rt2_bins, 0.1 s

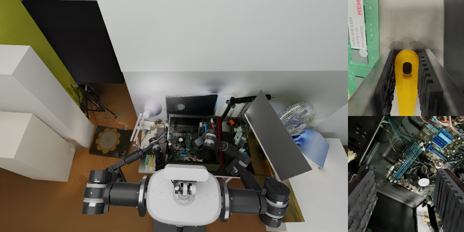R 412 -115 267, 19 13 -97, -58 82 0, 38. L 384 248 18, -6 11 -99, 0 -99 -11, 14. Camera -126 30 1492, 52 4 -85, 6 -100 -1

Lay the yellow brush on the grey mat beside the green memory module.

0 128 127 128 128 128 127 134 128 128 128 128 128 128 255
